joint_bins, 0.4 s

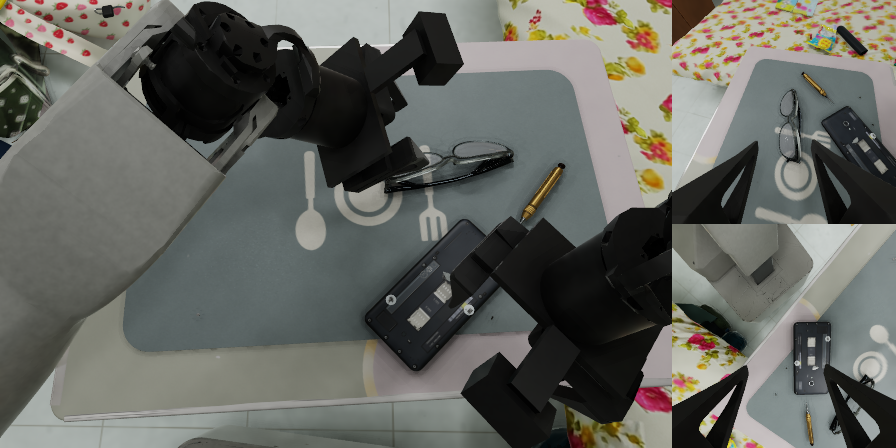R joints -55 -58 87 117 7 -6 70, 358 -129 99, -25 24 -94, 64 77 3, 89. L joints 14 20 -34 -99 -10 43 51, 536 -37 83, 25 -65 -72, -93 -36 0, 62. Camera 320 -7 494, 28 5 -96, 13 -99 -2

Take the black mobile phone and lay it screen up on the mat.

132 143 125 117 131 125 129 255 127 129 129 127 128 127 128 179
